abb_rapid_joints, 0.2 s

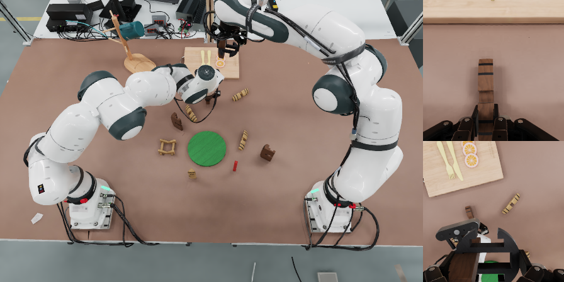R joints 40 27 0 -67 0 95 54, 530 -77 366, 0 0 -100, -24 -97 0, 83. L joints -69 47 24 -97 0 153 -55, 521 16 29, 33 1 -94, 2 -100 0, 21. Camera -281 -27 1123, 44 2 -90, 2 -100 -1
T_ROB_R: MoveAbsJ [39.7,27.0,0.1,-67.4,-0.1,94.8,54.2], vmax, fine, tool0;
T_ROB_R: g_MoveTo 83.5;
T_ROB_L: MoveAbsJ [-69.4,47.2,23.7,-97.1,0.1,153.0,-55.4], vmax, fine, tool0;
T_ROB_L: g_MoveTo 20.8;

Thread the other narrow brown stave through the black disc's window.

T_ROB_R: g_MoveTo 43.8;
T_ROB_L: MoveAbsJ [-68.9,48.7,23.4,-96.3,0.1,154.2,-55.6], vmax, fine, tool0;
T_ROB_L: g_MoveTo 0.0;
